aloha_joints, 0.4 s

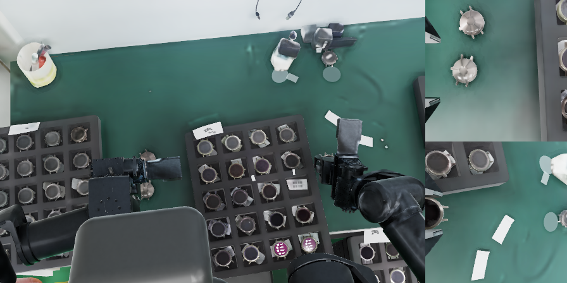R joints 31 -53 -6 -117 -83 44 -40, 310 -391 77, 44 -8 -90, -18 -98 0, 39. L joints -26 28 -77 -111 -59 77 -90, 300 89 67, 1 -1 -100, -100 -1 -1, 64. Camera 68 -80 1245, 27 -3 -96, -10 -99 0
[-0.458, 0.482, -1.342, -1.936, -1.038, 1.342, -1.572, 0.60, 0.548, -0.930, -0.102, -2.041, -1.457, 0.761, -0.701, 0.37]

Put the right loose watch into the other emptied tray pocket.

[-0.458, 0.482, -1.342, -1.936, -1.038, 1.342, -1.572, 0.61, 0.610, -0.944, -0.059, -2.149, -1.392, 0.763, -0.685, 0.26]
